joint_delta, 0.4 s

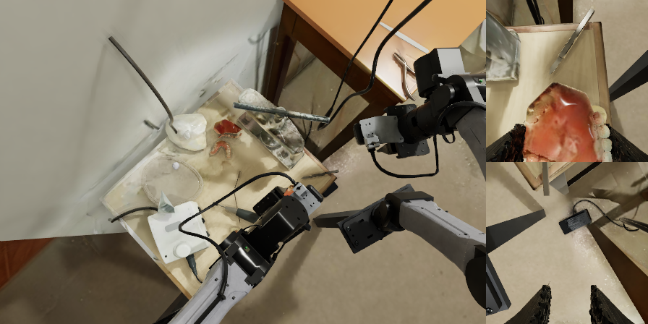R joints -24 66 52 -77 -10 -96, 159 -347 120, 4 16 -99, 95 -31 -1, 29. L joints -72 103 58 -3 -1 4, 139 -124 61, 21 -62 -75, -96 -26 -5, 54. Camera 145 2 775, 17 -9 -98, -46 -89 0

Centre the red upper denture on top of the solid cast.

R500500500500500500501 L499522475559496502495
